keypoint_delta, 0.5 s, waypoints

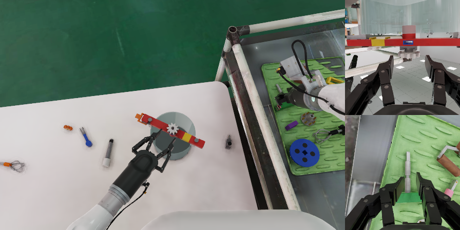R 371 799 426, 6 86 51, 90 -26 34, 20. L -19 873 301, 56 22 80, -82 -1 57, 50. Camera 1037, 0 92 40, 100 0 0

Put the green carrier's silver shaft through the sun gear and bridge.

R499525516505500500497502498 L500500500496500503504500497
